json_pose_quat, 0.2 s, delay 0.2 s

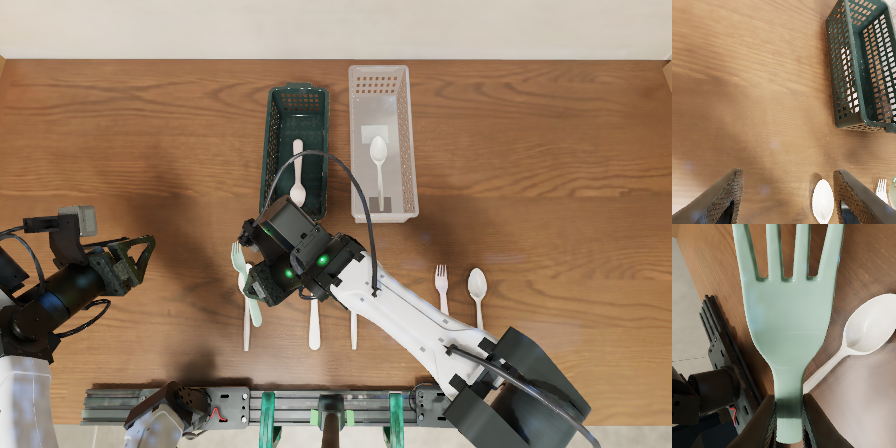R 206 139 112, -23 72 -66, 51 -48 -71, 15. L 270 308 190, 68 -30 -66, -3 -92 39, 50. Camera 147 -6 750, 27 0 -96, 0 -100 0
{"right": {"position": [0.206, 0.139, 0.112], "rotation": [0.414, -0.861, -0.293, -0.010], "gripper": 0.015}, "left": {"position": [0.270, 0.308, 0.190], "rotation": [0.191, 0.910, 0.058, 0.364], "gripper": 0.050}}

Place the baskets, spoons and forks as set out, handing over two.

{"right": {"position": [0.202, 0.176, 0.084], "rotation": [0.298, -0.938, -0.167, 0.054], "gripper": 0.000}, "left": {"position": [0.275, 0.384, 0.178], "rotation": [0.037, 0.933, 0.184, 0.306]}}
